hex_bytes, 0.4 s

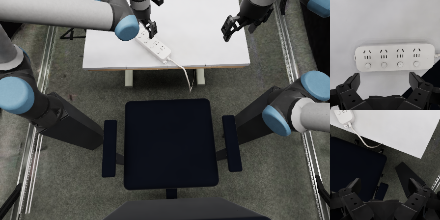R 247 555 434, -1 100 0, 93 1 38, 85. L -86 750 604, 0 100 0, 71 0 -70, 85. Camera 859, 1 95 30, 100 -1 0

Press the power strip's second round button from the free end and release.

8008008008008008000018037F97F3807805800002
